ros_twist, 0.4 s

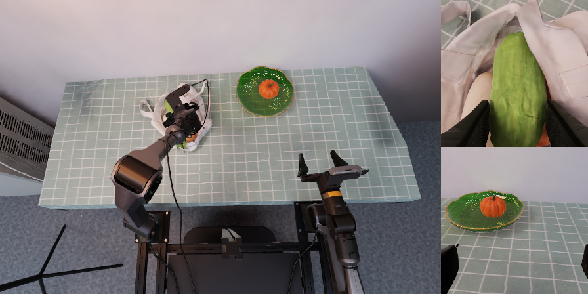R 182 -287 179, 97 4 -24, 5 -100 3, 98. L 407 190 98, 51 33 -79, 50 -86 -3, 42. Camera -11 36 941, 30 -1 -95, -6 -100 -1

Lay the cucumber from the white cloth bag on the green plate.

right_twist: {linear: {x: 0.000, y: 0.000, z: 0.000}, angular: {x: 0.00, y: 0.00, z: 0.00}}
right_gripper: {position: 0.098}
left_twist: {linear: {x: -0.040, y: -0.020, z: 0.172}, angular: {x: 0.20, y: -0.30, z: 0.06}}
left_gripper: {position: 0.000}
